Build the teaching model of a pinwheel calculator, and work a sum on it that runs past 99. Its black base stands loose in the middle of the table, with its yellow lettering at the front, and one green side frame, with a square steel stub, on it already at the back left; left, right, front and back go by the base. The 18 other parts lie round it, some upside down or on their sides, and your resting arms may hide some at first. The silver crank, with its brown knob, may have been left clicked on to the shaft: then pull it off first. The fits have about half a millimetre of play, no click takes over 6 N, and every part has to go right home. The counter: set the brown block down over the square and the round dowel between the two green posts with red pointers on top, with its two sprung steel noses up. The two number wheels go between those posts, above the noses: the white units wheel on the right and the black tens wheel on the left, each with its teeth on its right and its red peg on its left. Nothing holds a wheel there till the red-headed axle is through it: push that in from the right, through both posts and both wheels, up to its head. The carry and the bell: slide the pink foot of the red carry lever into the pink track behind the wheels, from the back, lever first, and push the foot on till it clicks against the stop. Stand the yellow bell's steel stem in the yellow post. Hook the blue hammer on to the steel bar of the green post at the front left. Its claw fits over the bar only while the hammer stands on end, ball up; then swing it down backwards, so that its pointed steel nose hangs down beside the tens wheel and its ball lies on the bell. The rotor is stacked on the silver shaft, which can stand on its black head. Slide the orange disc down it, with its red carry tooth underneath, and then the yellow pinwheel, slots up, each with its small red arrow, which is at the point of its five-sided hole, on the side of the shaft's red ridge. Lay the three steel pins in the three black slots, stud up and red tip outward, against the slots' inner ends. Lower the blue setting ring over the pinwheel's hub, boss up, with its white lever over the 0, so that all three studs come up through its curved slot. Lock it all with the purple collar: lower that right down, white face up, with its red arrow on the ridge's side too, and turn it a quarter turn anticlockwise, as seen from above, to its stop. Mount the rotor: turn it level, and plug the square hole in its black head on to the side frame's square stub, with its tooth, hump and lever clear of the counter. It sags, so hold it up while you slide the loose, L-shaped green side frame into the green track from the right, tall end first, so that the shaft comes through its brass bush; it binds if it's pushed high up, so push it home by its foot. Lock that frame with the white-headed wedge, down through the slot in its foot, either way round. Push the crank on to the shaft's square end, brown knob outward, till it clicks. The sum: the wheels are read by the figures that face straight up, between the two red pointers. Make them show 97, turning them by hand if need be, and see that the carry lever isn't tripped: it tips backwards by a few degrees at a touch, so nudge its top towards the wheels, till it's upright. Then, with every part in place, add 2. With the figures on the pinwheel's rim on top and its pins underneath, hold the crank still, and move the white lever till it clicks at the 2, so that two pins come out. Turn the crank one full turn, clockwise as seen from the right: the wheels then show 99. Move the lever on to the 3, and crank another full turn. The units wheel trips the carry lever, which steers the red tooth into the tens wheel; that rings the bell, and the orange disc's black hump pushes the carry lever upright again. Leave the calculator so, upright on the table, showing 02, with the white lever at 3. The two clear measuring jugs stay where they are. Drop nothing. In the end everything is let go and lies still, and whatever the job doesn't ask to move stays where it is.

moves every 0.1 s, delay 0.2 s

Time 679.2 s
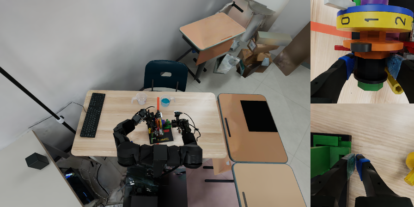C560 R536812383467587538594527519000e557743313 L505794369543590507516500401044e449731331

R492500497
R491500496
R493500497
R496500497
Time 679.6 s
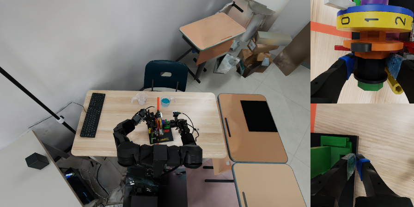C560 R533812383467587538594527519000e556744312 L505794369543590507516500401044e449731331

R497501497
R497501498
R497501498
R497500498
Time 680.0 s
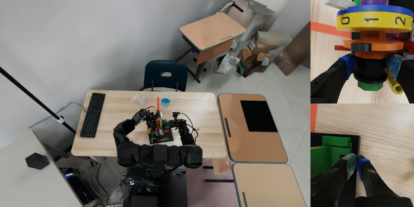C560 R533812383468587538595526519000e556744311 L505794369543590507516500401044e449731331

R497500498
R498501498
R498501498
R498501498
R498501498
R498501498
R498501498
R498501498
R498501498
R500500500
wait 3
R508491501500499499500
R516482502501497497500
R518484504503496495500
R522491506503498493500
R519497503502498492500
R519497503502497492500
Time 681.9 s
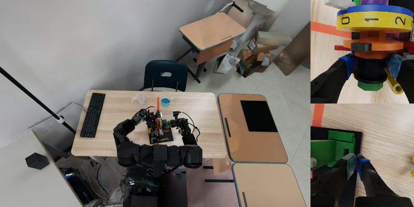C560 R534808381467588534593526524000e558744310 L505794369543590507516500401044e449731331

R518496503502497492500
R519497503502498492500
R515497505503500495500
R513498505502501496500
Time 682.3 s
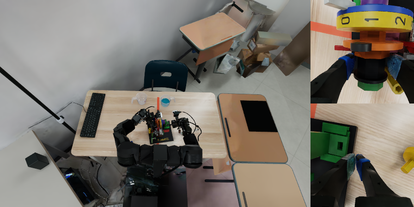C560 R537807380470590532593520530000e560743310 L505794369543590507516500401044e449731331

R512498505502502496500
R512498506502502496500
R512498506502502497500
R512498505502502497500
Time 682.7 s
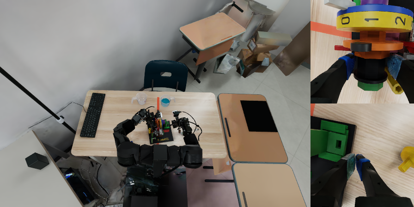C560 R537807380471590532593519532000e560743310 L505794369543590507516500401044e449731331

R509498505502502498500
R505498504
R503498503
R502499502
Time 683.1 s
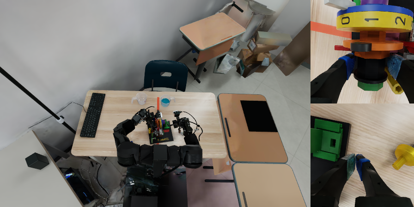C560 R540807380473591532594516531000e561743310 L504794369543590507516500401044e449731331

R501499502
hold
hold
hold
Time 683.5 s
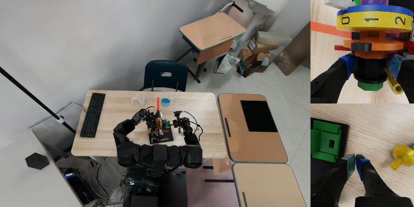C560 R540807380474591533594516531000e561743310 L504794369543590507516500401044e449731331

hold
R508500497500494494523
R516500494500488488523
R519499492500485486515
R517499491500485486500
R517499491500485486500
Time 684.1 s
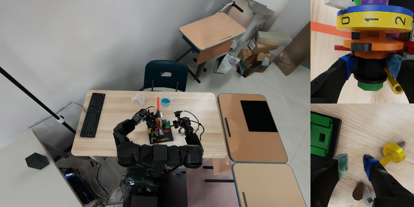C560 R545806380481593532592505540021e563742310 L504794369543590507516500401044e449731331

R516500490500485486500
R517502489499485486500
R517502488498485486500
R517501489499485485500
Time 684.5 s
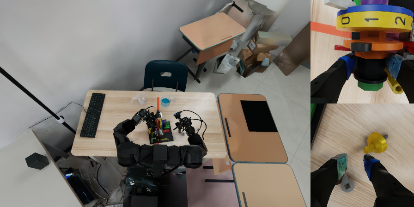C560 R552805378494595531581487557022e568740309 L504794369543590507516500401044e449731331

R517501489499485485500
R516501488498485486500
R517501489499485486500
R517501489499485486500
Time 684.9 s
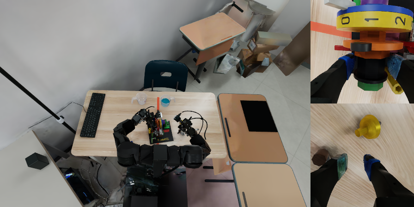C560 R560805374507595531563471572022e572739307 L504794369543590507516500401044e449731331

R516502488498485486500
R515501490499485487500
R516502489499485487500
R517502488499485486500
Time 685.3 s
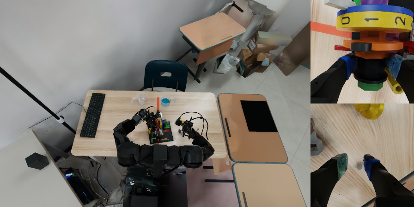C560 R567805371521592534540460582022e577736305 L504794369543590507516500401044e449731331

R516502488498485486500
R514502490498486487500
R512502491498488489500
R509502491498491492500
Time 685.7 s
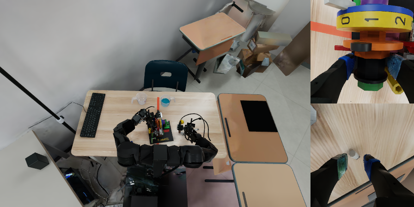C560 R574804369530587539517455587022e580734303 L504794369543590507516500401044e449731331

R505502493499495496500
R504502494499496496500
R505502494499495495500
R506502494499494495500e505494501
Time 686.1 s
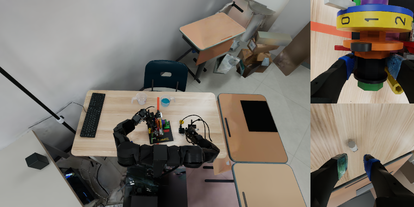C560 R578804367536583543500454589022e583732302 L504794369543590507516500401044e449731331

R507502493499494495500e506493502
R507501495499494494500
R504500498499496496500
R500501498
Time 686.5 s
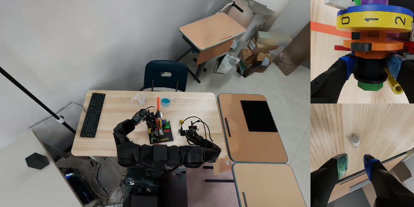C560 R581805365538581545491455589022e584730302 L504794369543590507516500401044e449731331

hold
R500501498
R501501498
R500501498
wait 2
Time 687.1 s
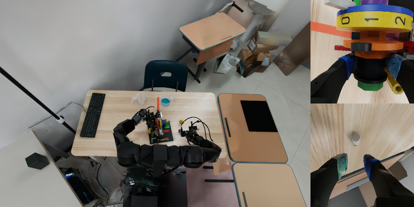C560 R581805364539580546487456589022e585730302 L504794369543590507516500401044e449731331

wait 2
R501503501
R502505502
R503507504500501500500
R500507505
R500507505501502501500
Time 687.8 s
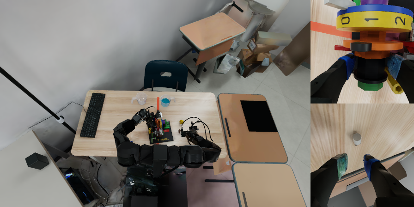C560 R582806365540580545486456589022e584730303 L504794369543590507516500401044e449731331

R501507504
R500505503
R500504503
R500505505
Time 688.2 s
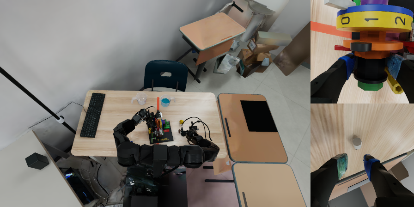C560 R583808366540580545488456589022e583731304 L504794369543590507516500401044e449731331

R501507505
R502507505500501500500
R501507504
R500506504
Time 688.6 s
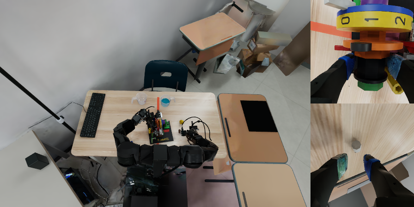C560 R584810367540580545488456589022e582732305 L504794369543590507516500401044e449731331

R501506504
R502506504
R501506505
R500504503
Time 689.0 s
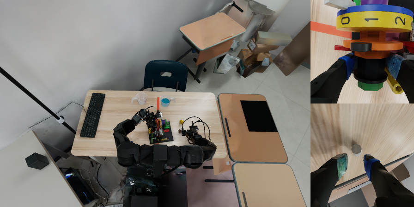C560 R585813368541580544489457589022e580733306 L504794369543590507516500401044e449731331

R499502502
R498501501
R498500502
R498500502
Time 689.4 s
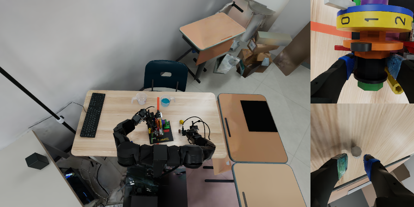C560 R586814369541580544489457589022e579734307 L504794369543590507516500401044e449731331

R497500502
R498501501
hold
hold
hold
